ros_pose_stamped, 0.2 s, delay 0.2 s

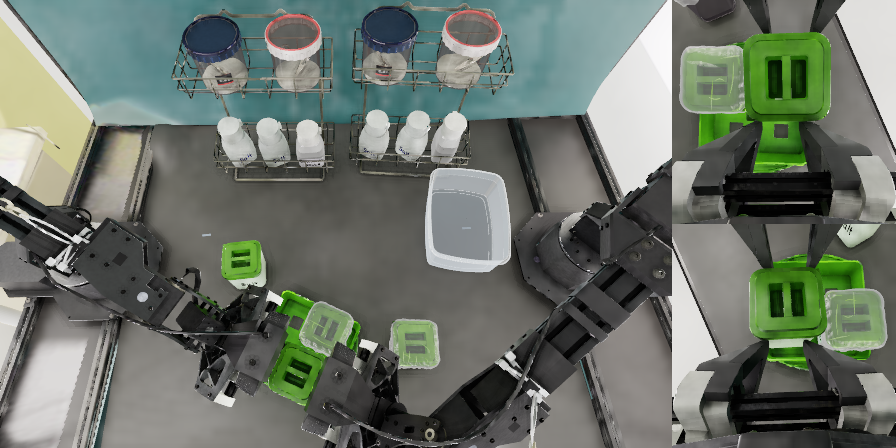R -231 21 129, 29 61 -74, 91 -41 2, 30. L -187 96 120, -18 -49 -85, -91 40 -3, 33. Camera -258 -1 701, 45 0 -89, -2 -100 -1
right_pose: {position: {x: -0.2306, y: 0.0209, z: 0.1292}, orientation: {x: -0.781, y: -0.509, z: -0.308, w: 0.189}}
right_gripper: {position: 0.0298}
left_pose: {position: {x: -0.1866, y: 0.0959, z: 0.1197}, orientation: {x: 0.522, y: -0.808, z: 0.163, w: 0.219}}
left_gripper: {position: 0.0331}

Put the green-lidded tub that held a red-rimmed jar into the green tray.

right_pose: {position: {x: -0.2212, y: 0.0208, z: 0.1294}, orientation: {x: -0.786, y: -0.500, z: -0.315, w: 0.184}}
right_gripper: {position: 0.0290}
left_pose: {position: {x: -0.1884, y: 0.0884, z: 0.1217}, orientation: {x: 0.516, y: -0.809, z: 0.169, w: 0.225}}
left_gripper: {position: 0.0321}
